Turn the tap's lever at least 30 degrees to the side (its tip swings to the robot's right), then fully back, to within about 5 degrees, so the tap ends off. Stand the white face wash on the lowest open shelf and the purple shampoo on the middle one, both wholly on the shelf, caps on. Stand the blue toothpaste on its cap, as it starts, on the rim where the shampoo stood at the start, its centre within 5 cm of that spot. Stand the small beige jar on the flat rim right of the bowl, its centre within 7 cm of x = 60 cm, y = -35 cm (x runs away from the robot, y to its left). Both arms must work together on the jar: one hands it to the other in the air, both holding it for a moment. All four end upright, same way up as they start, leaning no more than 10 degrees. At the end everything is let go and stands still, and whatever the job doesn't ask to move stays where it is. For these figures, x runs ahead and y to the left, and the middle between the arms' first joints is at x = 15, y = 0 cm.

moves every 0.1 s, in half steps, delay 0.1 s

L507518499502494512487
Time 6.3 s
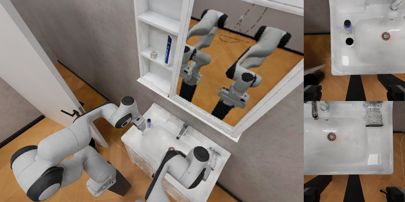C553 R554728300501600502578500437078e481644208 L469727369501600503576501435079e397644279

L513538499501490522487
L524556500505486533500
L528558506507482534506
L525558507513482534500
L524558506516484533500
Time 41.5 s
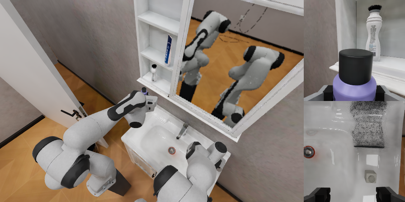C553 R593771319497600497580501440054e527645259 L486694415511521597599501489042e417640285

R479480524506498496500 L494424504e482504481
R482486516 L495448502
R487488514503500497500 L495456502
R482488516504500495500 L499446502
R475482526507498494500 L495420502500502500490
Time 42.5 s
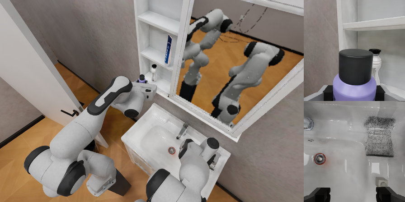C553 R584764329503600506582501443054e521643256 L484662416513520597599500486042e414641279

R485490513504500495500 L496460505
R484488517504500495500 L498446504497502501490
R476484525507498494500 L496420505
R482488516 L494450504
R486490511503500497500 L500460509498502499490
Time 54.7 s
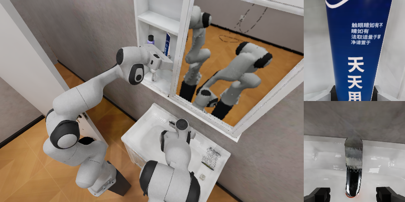C553 R558758372519594529584500446054e517646269 L522624424579534551555500416028e404640321

R497484492
R497482492
R497486492
R497486492
R496490494
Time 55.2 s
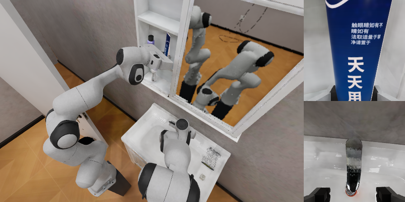C553 R558754371519594529585500447054e516645266 L522624424579534551555500416028e404640321

R497496497
hold
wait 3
R506492481497500501500 L481500488
R514482463497502503500 L462500477
R519470445494504504500 L444506463499498502490
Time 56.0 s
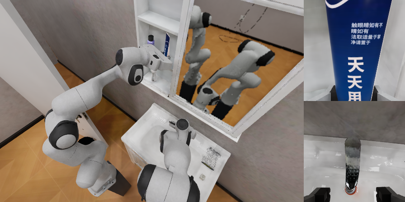C553 R559753368518594528584500446054e515644263 L519624422579534552555500416028e401640319

R519468441494504504500 L444514458497496503490
R517470442494504504500 L467536455492486508490
R521472442496504505500 L485552459491480511490
R522470440494504504500 L504566467490474513490
R521470442494504504500 L508564471491474511490
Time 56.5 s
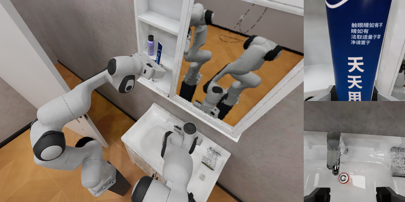C553 R564745353515596522582500443054e510640251 L511633411569542558565499424028e394641308

R519470441494504504500 L505564478491472511490
R519472441496504505500 L502566479491472511490
R522470440496504505500 L501566483491474511490
R521470442495504502500 L500568485492474509490
R519470441495504502500 L497568488494474508490
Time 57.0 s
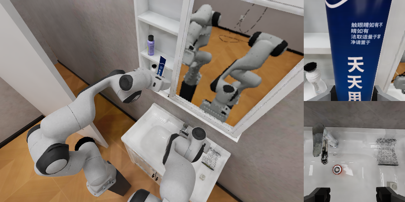C553 R570738338513598517579500439054e506638240 L512651406550554568581500441028e400639297

R519472441494504504500 L494568489494476508490
R518476449496504505500 L490568493494478508490
R516478459 L488566497497478507490
R506490481 L487568501499478506490
R500498491 L487570499499480506490
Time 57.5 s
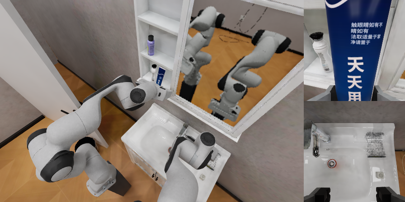C553 R574732327511598514578500437054e502637233 L510669404531559574591504458028e405639292

L486568503499482506490
L484564502500482504490
L483566504502482505490
L483566504502484505490e531500489
L484566506503484503490e534500493
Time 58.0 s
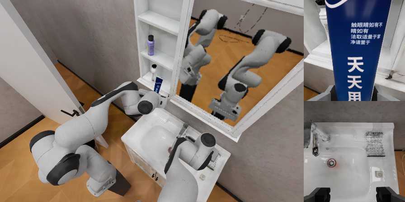C553 R574732327511598514578500437054e502637232 L506687403516560578596509473028e411639290

L483566508505486504490
L482566507507486503490
L481564509506486502490
L481564509507486503490
L483564510507488503490
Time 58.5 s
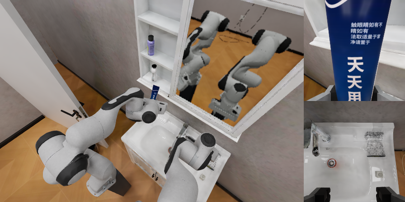C553 R574732327511598514578500437054e502637232 L501705405505557582598513485028e418639291

L483566510509488504490
L480564511507488503490
L481564514510490502490
L484564513510490502490
L481564514512490503490
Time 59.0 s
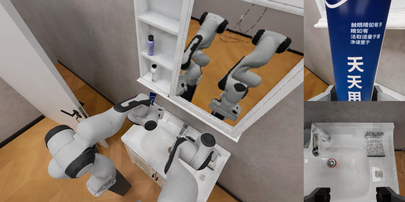C553 R574732327511598514578500437054e502637232 L495722407495551586598517495028e423638298

L482564512510492502490
L483564514513494501490
L480564515512494503490
L485564515512494503490
L484564513513494501490
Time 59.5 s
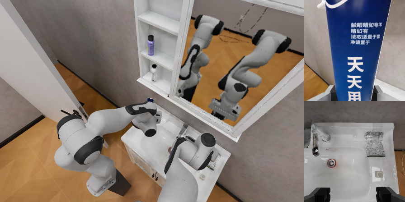C553 R574732327511598514578500437054e502637232 L491740409489543590598519503028e429639311

L485564515513494499490
L485568515513496501490
L487566516513498501490
L488564517513500499490
L491566516512502498490
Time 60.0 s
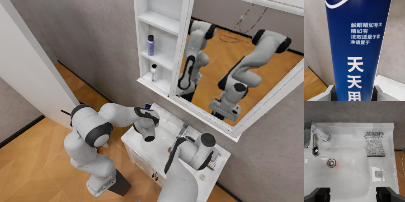C553 R574732327511598514578500437054e502637232 L486757412487533594598519507028e434644328

L493568517510502498490
L497568516507504494490
L503568514506508492490
L513566510499512487490
L521566507495512481490
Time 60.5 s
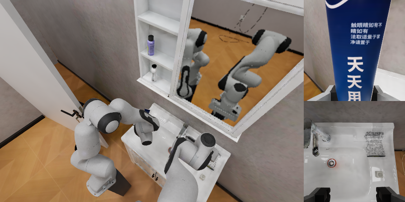C553 R574732327511598514578500437054e502637232 L486775414495530595599511502028e439653345

L522564505492510483490
L515564506494508489490
L507558505496504494490
L504550506
L502526505
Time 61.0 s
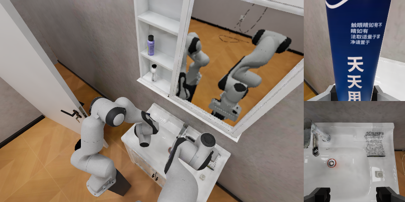C553 R574732327511598514578500437054e502637232 L490790414504535593600501495028e442662355

L502524505503500499490
L500522504
L498530504
L498522504
L500514504
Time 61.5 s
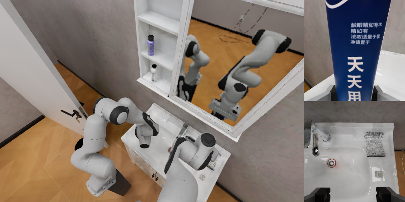C553 R574732327511598514578500437054e502637232 L490796414505535594600500495028e444667360

L498512504
L498516504
L498516504
L500514504
L498514504
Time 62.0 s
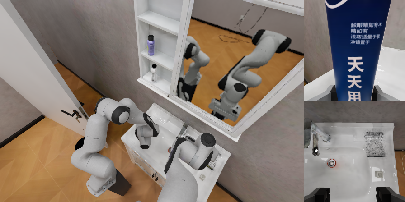C553 R574732327511598514578500437054e502637232 L490800414505535594600500495028e445670362

L498508504
L498502504
hold
hold
hold
L499500502500500500532
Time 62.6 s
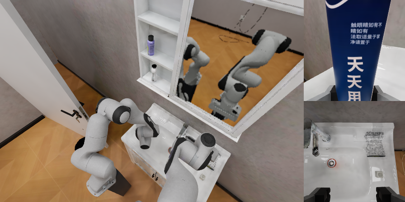C553 R574732327511598514578500437054e502637232 L490801415505534594600500495028e446671362

L499500502500500500532
L500500500500500500527
L498502499500500500505
hold
hold
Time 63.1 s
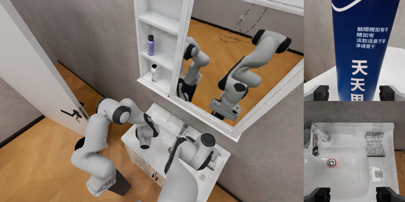C553 R574732327511598514578500437054e502637232 L490800415505534594600500495059e446671362

hold
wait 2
L499494482
L498488464
L497474446
L497466442
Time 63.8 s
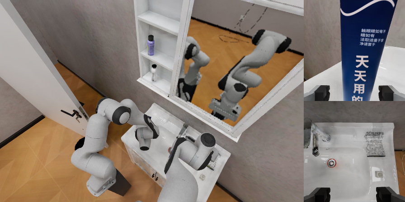C553 R574732327511598514578500437054e502637232 L490799409505534594600500494059e446667358

L495444441
L495426441
L496420455
L496432468
L496468489
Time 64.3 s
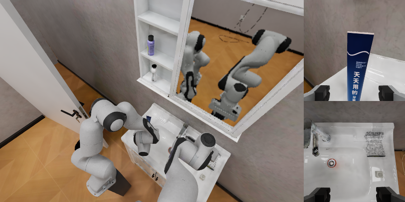C553 R574732327511598514578500437054e502637232 L490782397506533594600500494059e444656346

L497492497
L497506501
hold
hold
hold
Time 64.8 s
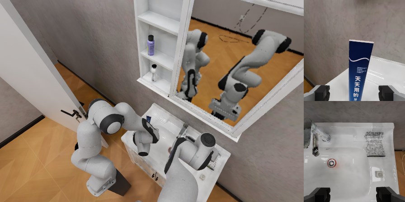C553 R574732327511598514578500437054e502637232 L489781396505534594600500495059e442653343

hold
hold
hold
hold
hold
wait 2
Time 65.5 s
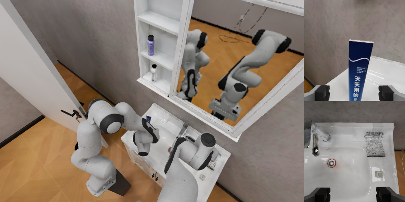C553 R574732327511598514578500437054e502637232 L489781396505534594600500495059e442653343

hold
hold
hold
hold
hold
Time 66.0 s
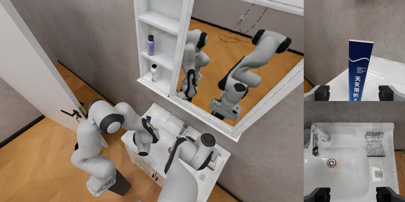C553 R574732327511598514578500437054e502637232 L489781396505534594600500495059e442653343

done
